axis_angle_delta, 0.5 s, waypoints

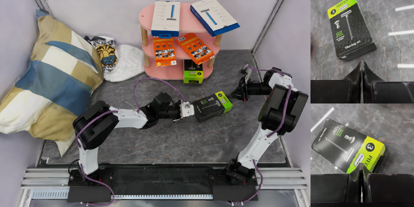R 369 -342 98, 37 79 -49, 78 -55 -30, 0. L 273 -132 97, 19 -92 -34, -94 -8 -32, 0. Camera -175 -3 944, 51 3 -86, 0 -100 -3

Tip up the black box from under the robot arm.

right position: -0.8 -3.6 -2.2; rotation: -0.94 0.34 -0.01 13.3
left position: -0.2 -3.5 -1.2; rotation: -0.67 -0.73 0.16 1.3
